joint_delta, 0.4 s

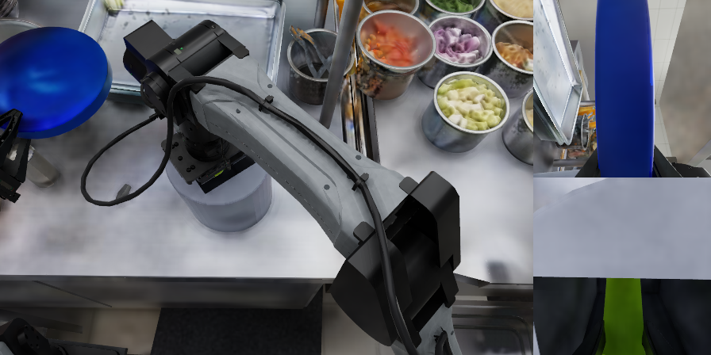R joints 50 129 127 -83 1 7, 293 69 133, 6 6 -100, 68 -73 0, 24. L joints 35 56 10 48 53 -91, 290 318 212, 95 -32 2, -3 -1 100, 24. Camera 44 -37 667, 41 4 -91, 11 -99 0

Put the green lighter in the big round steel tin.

R490562543472491500489 L500500500500500500489
